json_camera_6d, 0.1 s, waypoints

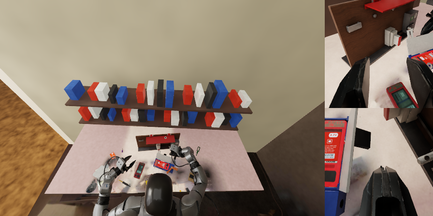R 65 370 984, -70 34 63, 29 -67 68, 0. L -208 355 852, 64 -39 67, 75 50 -43, 42. Camera 1021, 3 -70 -72
{"right": {"position": [0.065, 0.370, 0.984], "rotation": [-0.652, -0.663, -0.369, 0.292, -0.668, 0.684], "gripper": 0.000}, "left": {"position": [-0.208, 0.355, 0.852], "rotation": [0.169, -0.774, -0.610, 0.751, 0.502, -0.428], "gripper": 0.042}}

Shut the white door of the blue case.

{"right": {"position": [0.065, 0.369, 0.983], "rotation": [-0.653, -0.663, -0.367, 0.293, -0.667, 0.685], "gripper": 0.000}, "left": {"position": [-0.230, 0.356, 0.838], "rotation": [0.118, -0.758, -0.641, 0.785, 0.467, -0.408], "gripper": 0.041}}
